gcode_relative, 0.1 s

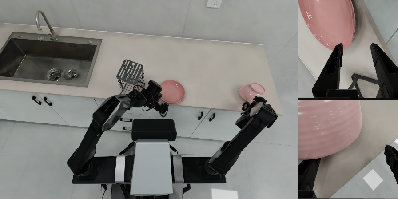R 342 -647 29, 61 -66 -43, -71 -70 8, 84. L 369 -54 69, 42 -44 -79, -55 57 -61, 38. Camera -134 22 988, 48 -2 -88, -1 -100 2

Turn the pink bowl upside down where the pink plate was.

T1 G91 G1 X-1.9 Y2.8 Z-5.1 A1.9 B-0.3 C1.6 S84.0
T2 G91 G1 X0.0 Y0.0 Z0.0 A0.0 B0.0 C0.0 S37.8
